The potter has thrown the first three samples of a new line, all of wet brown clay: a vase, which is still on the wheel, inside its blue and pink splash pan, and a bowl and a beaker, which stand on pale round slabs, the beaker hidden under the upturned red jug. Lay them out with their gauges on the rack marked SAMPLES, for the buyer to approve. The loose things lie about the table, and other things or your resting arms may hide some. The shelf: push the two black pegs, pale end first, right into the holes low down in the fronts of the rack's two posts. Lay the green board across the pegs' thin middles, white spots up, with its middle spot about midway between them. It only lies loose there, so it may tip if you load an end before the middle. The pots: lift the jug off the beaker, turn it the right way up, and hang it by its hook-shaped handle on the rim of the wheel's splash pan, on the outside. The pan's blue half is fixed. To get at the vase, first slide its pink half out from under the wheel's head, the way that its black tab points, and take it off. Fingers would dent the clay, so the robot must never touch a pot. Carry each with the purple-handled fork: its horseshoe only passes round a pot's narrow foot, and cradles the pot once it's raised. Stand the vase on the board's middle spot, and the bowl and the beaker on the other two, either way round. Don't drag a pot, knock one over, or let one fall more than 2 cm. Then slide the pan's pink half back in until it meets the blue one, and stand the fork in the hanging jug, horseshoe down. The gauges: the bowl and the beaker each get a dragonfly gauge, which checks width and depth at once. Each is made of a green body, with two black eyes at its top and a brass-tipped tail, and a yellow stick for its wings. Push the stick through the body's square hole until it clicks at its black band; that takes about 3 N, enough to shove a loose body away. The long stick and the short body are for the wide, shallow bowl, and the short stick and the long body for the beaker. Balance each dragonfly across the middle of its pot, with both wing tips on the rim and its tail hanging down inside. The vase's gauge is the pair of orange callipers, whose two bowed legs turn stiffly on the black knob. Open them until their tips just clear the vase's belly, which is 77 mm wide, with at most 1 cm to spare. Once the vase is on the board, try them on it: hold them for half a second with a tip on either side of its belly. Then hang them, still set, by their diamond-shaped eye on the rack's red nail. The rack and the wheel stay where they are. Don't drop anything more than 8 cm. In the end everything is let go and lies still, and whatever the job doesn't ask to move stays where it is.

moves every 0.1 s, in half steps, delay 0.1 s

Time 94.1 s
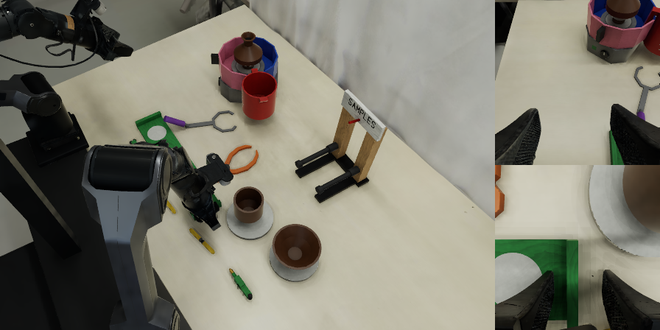C555 R479719368521597510552498415041 L428669455559567545560501420060

R499500506
R499500506
R499500506503500500460
R499500506503500500460
R498500504503500500475
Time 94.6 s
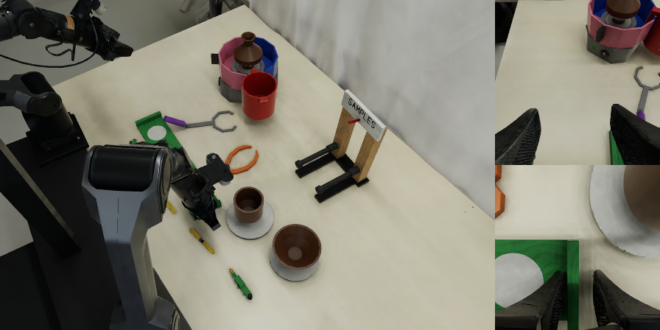C555 R478719369521597511552499415017 L428669455559567545560501420060

R500500503501500502492
R498500501500500500491
R500500500500500500491
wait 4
R498494501
R497488500
R494480499
R493476500
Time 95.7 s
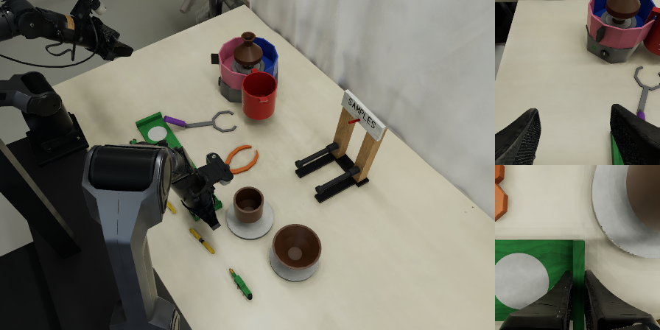C555 R478718369520597511552499415009 L428669455559567546560501420060

R494478499
R497484502
R496486505
R495488506
